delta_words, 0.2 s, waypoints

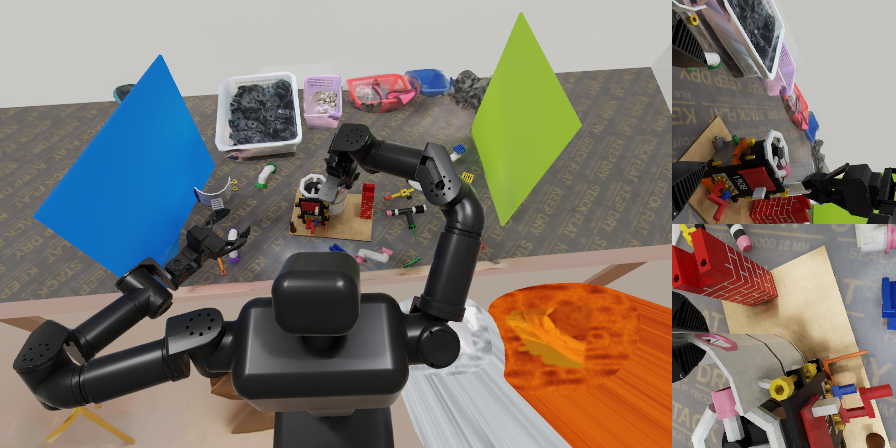R 21 999 712, 10 97 24, -92 0 39, 5. L -301 974 567, 55 23 80, 76 24 -60, 77. Camera 1178, -1 87 49, 100 1 0

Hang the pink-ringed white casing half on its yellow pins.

R right 1 down 2 away 3 tipnear 1 ccw 1 close 5 L right 0
